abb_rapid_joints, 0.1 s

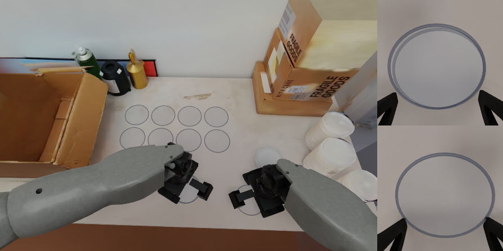R joints -39 -61 68 98 21 -17 70, 481 -326 13, -3 -1 -100, 95 32 -3, 85. L joints 55 19 -85 -82 -25 35 77, 516 -77 19, -2 1 -100, -87 49 2, 89. Camera 340 -117 711, 49 2 -87, 2 -100 -1
T_ROB_R: MoveAbsJ [-38.9,-61.0,68.1,97.9,21.2,-16.8,70.4], vmax, fine, tool0;
T_ROB_R: g_MoveTo 84.9;
T_ROB_L: MoveAbsJ [55.0,18.7,-85.3,-81.8,-24.8,35.2,77.4], vmax, fine, tool0;
T_ROB_L: g_MoveTo 88.5;

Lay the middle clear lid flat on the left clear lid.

T_ROB_R: g_MoveTo 80.9;
T_ROB_L: MoveAbsJ [55.3,19.1,-85.1,-82.3,-24.7,35.3,77.7], vmax, fine, tool0;
T_ROB_L: g_MoveTo 90.0;
